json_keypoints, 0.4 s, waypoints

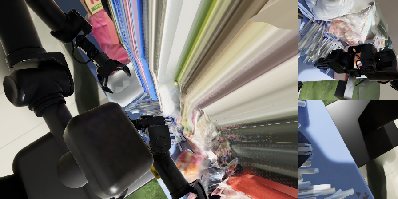R 164 36 34, -18 10 -98, 48 88 0, 8. L 185 219 191, 19 -86 -47, -98 -21 0, 96. Camera 160 -32 1087, 10 15 -98, 84 -54 0
{"right": {"points": [186.3, 24.0, 150.9, 157.7, 24.1, 33.5, 170.9, 48.2, 33.5]}, "left": {"points": [162.5, 322.9, 247.0, 128.1, 207.1, 190.9, 241.4, 231.4, 190.9]}}

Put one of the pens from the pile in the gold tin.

{"right": {"points": [164.2, -18.6, 231.6, 132.3, 9.3, 118.9, 147.4, 22.5, 119.7]}, "left": {"points": [162.5, 322.9, 247.0, 127.9, 207.1, 190.9, 241.6, 231.4, 190.9]}}
